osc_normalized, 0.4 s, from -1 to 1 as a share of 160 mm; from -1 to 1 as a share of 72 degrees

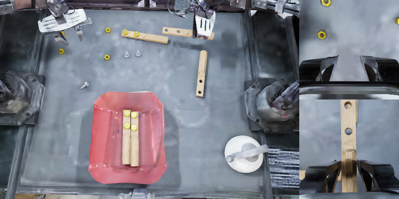R 250 -179 98, 2 23 -97, 99 -12 -1, 26. L 205 262 95, 1 -1 -100, 35 -94 1, 39. Camera -246 -27 831, 30 1 -95, 3 -100 0

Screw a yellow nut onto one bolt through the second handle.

[-0.033, 0.267, -0.124, 0.000, 0.000, 0.131, 1.00, 0.008, 0.315, -0.082, -0.004, 0.000, 0.048, -0.41]
